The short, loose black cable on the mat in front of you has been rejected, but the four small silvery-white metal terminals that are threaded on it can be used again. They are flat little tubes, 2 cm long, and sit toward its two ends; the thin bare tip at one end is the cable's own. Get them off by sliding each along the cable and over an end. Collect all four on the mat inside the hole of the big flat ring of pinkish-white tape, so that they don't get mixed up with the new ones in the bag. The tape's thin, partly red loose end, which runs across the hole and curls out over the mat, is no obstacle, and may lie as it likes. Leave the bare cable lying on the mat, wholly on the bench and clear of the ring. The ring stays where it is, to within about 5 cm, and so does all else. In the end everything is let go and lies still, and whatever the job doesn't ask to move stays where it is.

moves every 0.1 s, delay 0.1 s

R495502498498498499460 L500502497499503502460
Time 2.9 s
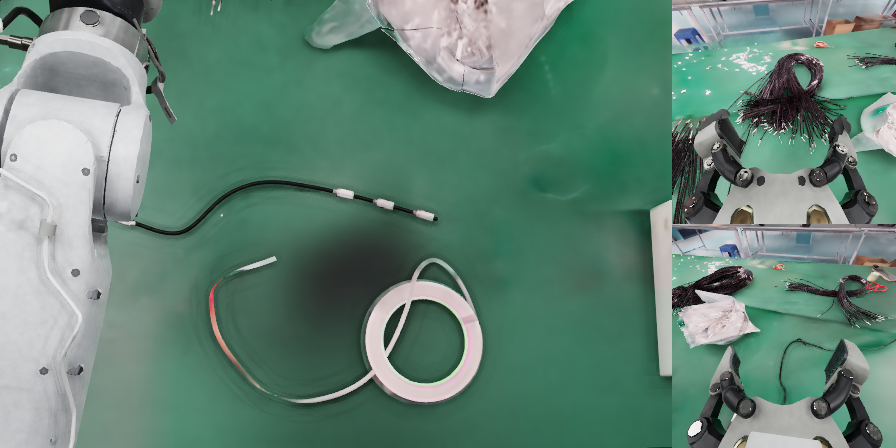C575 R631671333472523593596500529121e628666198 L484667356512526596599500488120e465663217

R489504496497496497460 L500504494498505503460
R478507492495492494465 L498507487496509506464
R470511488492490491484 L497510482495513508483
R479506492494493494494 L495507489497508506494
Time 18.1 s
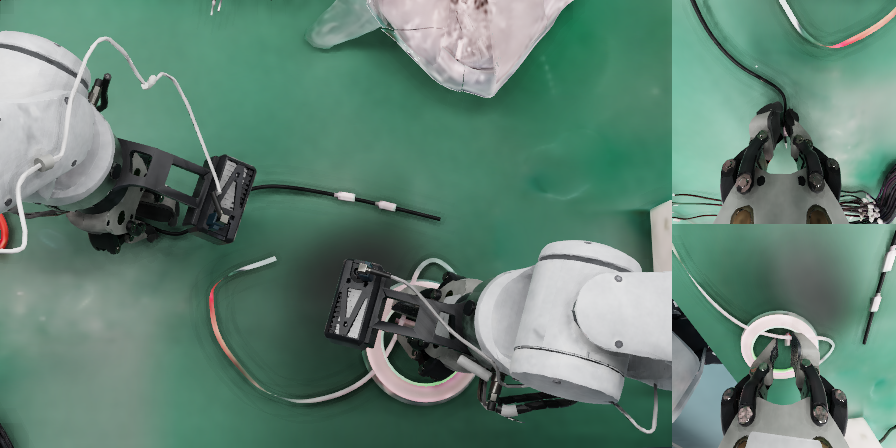C575 R548715273472596508527500596017e643644259 L488717296532594491473500404002e431603257

hold
hold
R500496500
R500492501
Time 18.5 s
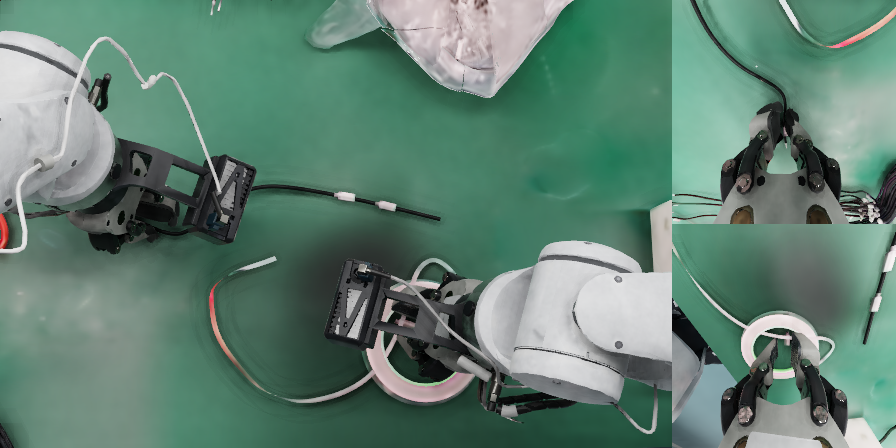C575 R548715272472596508527500596017e643644259 L488717296532594491473500404002e431603257

R500485512500500501507
R501481523500500500507
R502486534501500500505
R501493539
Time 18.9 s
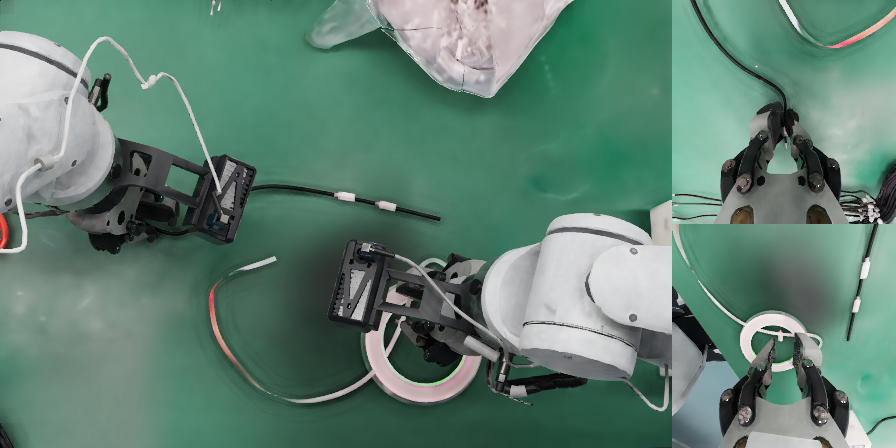C575 R548710277472596506525501597023e642642261 L488717296532594491473500404002e431603257

R502497536
R501499532501500500500e495490512
R501501527e495490511
R502501524
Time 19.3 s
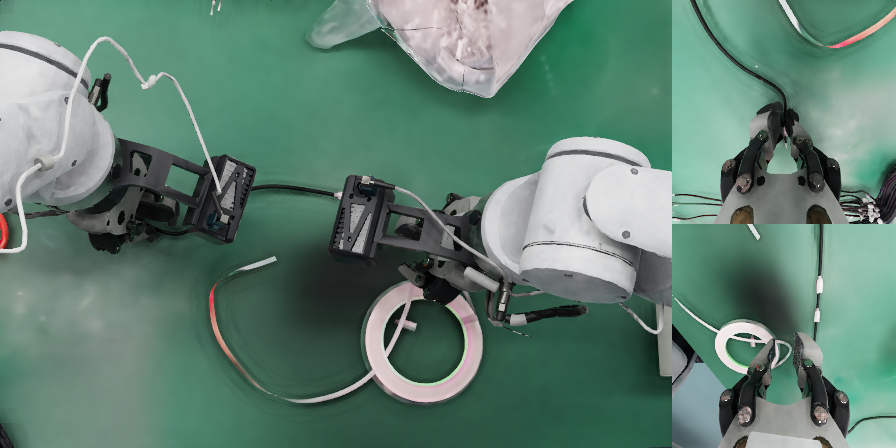C575 R547709290471595507525501597024e640639265 L488717296532594491473500404002e431603257

R501501518
R500501515
R500500511
R500500510500500500500
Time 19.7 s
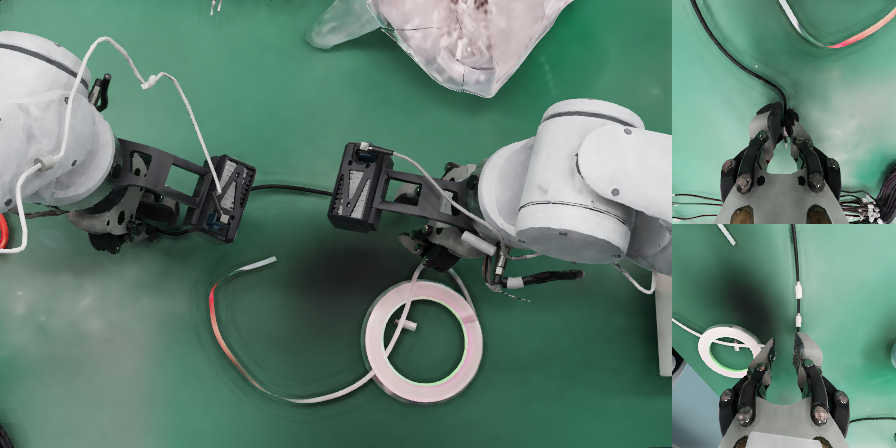C575 R548710296471596507524500597024e639638267 L488717296532594491473500404002e431603257

R500500509
R500501510
R500501509
R500501509501500500500
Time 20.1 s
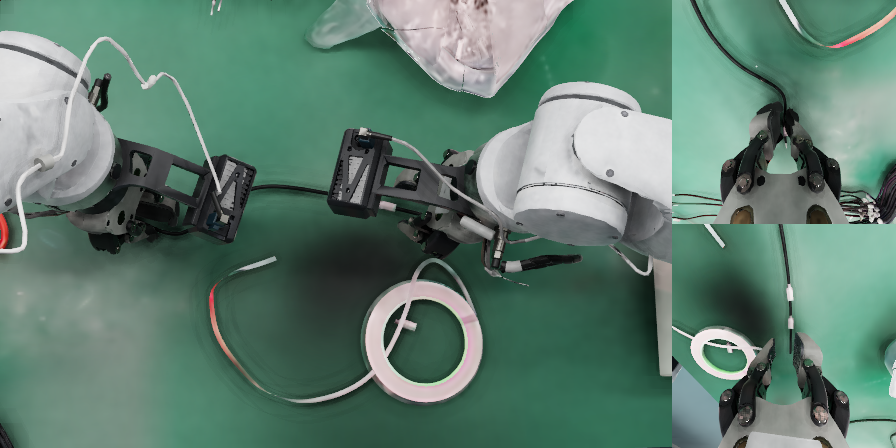C575 R548711299472596507524500597024e638637268 L488717296532594491473500404002e431603257

R500500507
R500499504
R500499502
hold
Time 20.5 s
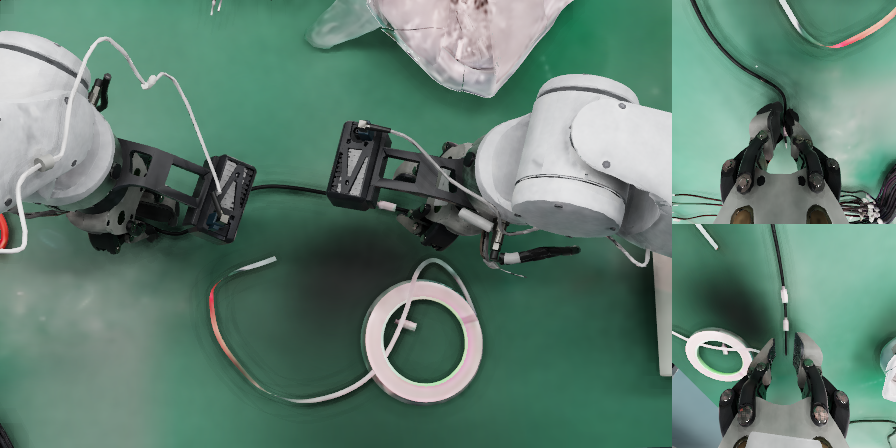C575 R548711301472596507524500597024e637637268 L488717296532594491473500404002e431603257

hold
R497504502
R494508503500499500500
R492514502
R491517502499499499500
R494513500
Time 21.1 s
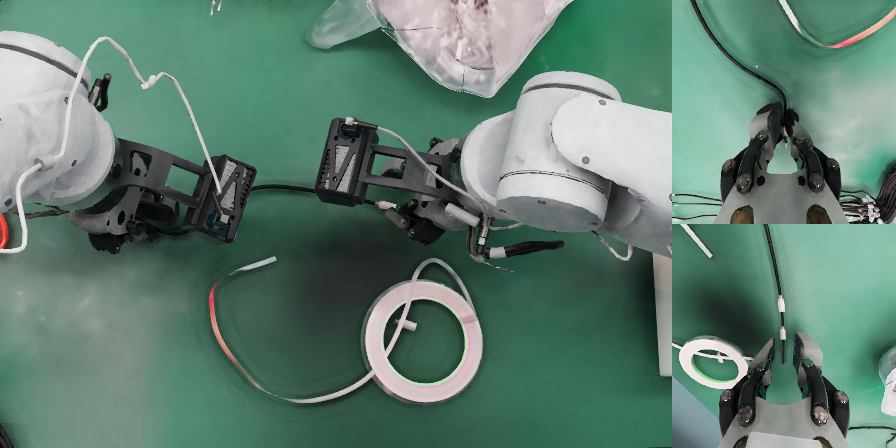C575 R545714303471596507523499597024e634638269 L488717296532594491473500404002e431603257

R496508500
R499504500500500500476
R500502499500500500476
R500501498500500500488
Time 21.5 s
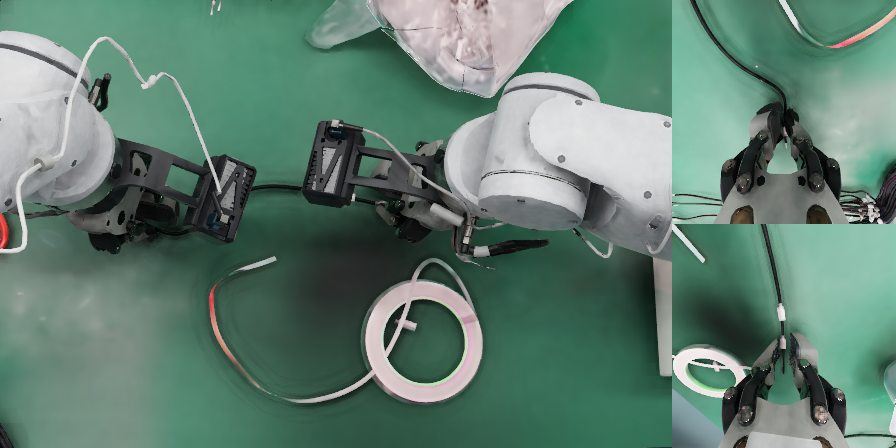C575 R543717303472596507522500597010e632639269 L488717296532594491473500404002e431603257

R500501498500500500494
R500501498499500500494
R501501499499500500494
R504501499
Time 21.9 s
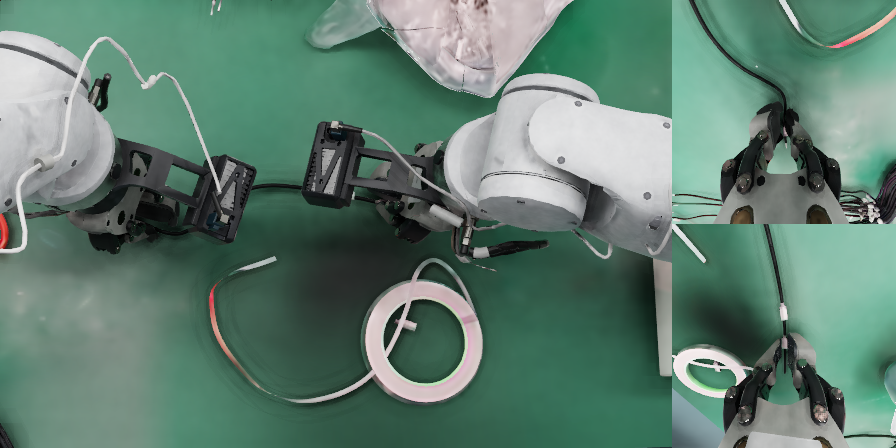C575 R543717303472596507522500597007e632639269 L488717296532594491473500404002e431603257

R506500499
R514499498500498500494
R521498497500496500494
R527498497500495500494
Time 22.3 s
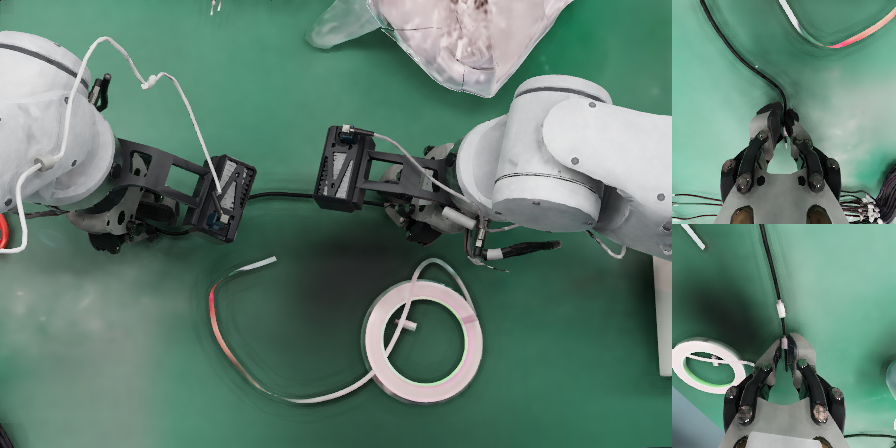C575 R547717302471596506520500598007e635639268 L488717296532594491473500404002e431603257

R529498498500495500494
R529498498500496499494
R526497498500496499494
R518497499501497500494e513498491
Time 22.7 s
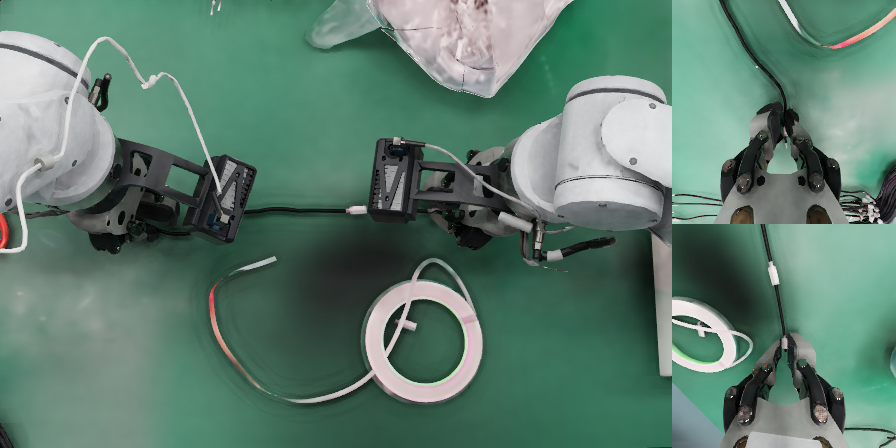C575 R557716301471596503513501599007e643636265 L488717296532594491473500404002e431603257

R518493500501498500494e514498490
R520489497
R518488499
R512489500
